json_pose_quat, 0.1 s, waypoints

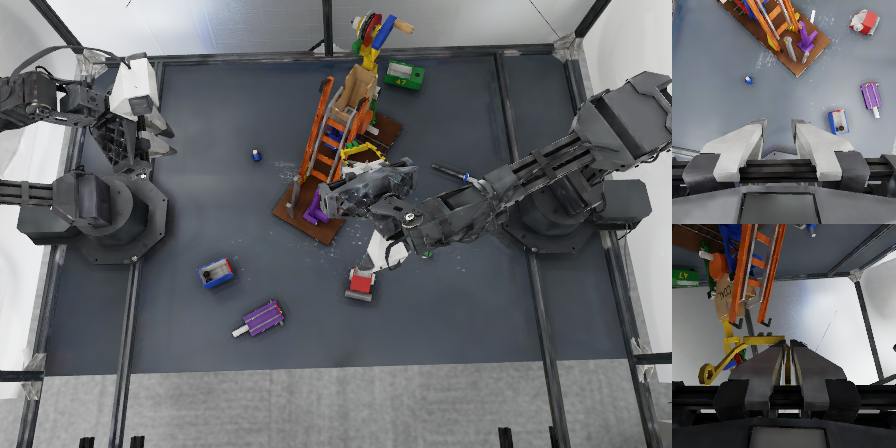R -9 -28 302, 71 41 -57, -36 91 21, 5. L 40 270 299, 10 -49 -87, -98 -20 0, 27. Camera -319 -13 968, 30 1 -95, -2 -100 -1
{"right": {"position": [-0.009, -0.028, 0.302], "rotation": [0.429, -0.118, 0.878, 0.176], "gripper": 0.005}, "left": {"position": [0.040, 0.270, 0.299], "rotation": [0.161, 0.748, -0.611, 0.201], "gripper": 0.027}}

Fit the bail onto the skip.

{"right": {"position": [-0.019, -0.028, 0.303], "rotation": [0.483, -0.176, 0.845, 0.149], "gripper": 0.000}, "left": {"position": [0.040, 0.269, 0.298], "rotation": [0.163, 0.749, -0.609, 0.203]}}
